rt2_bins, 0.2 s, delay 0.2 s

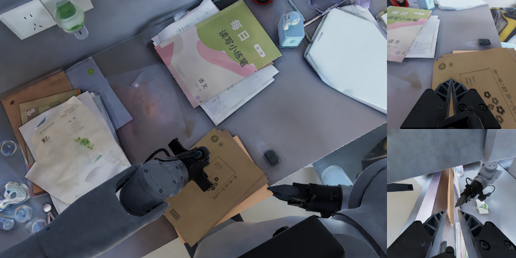R 65 -165 48, 61 78 -16, 26 0 97, 21. L 220 -66 25, 12 -62 -78, -98 -17 -1, 0. Camera 133 17 837, 20 -11 -97, -47 -88 0

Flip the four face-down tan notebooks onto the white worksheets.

0 136 131 125 128 128 128 192 128 128 128 128 128 128 255
